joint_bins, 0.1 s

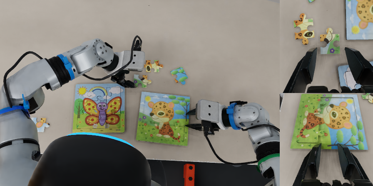R joints -30 -74 45 10 35 -15 67, 219 -164 15, -2 74 -67, 100 4 0, 30. L joints -78 39 -76 21 -42 28 -49, 320 7 27, 1 -57 -82, -100 -3 0, 50. Camera 64 -44 672, 31 4 -95, 14 -99 0

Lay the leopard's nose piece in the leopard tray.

128 128 128 128 128 128 128 94 129 127 127 130 128 127 128 156
